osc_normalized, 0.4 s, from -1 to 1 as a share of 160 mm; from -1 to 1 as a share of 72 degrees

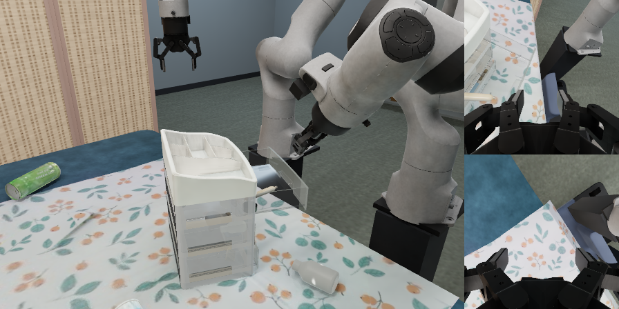R 271 -441 306, -1 2 -100, -82 57 2, 85. L 324 128 249, -32 -62 -71, -94 11 32, 43. Camera 876 536 527, -59 -69 -42, -76 65 0

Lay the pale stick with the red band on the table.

[0.000, 0.000, 0.000, 0.000, 0.000, 0.000, -1.00, 0.139, -0.047, -0.014, 0.074, -0.280, -0.385, 0.25]
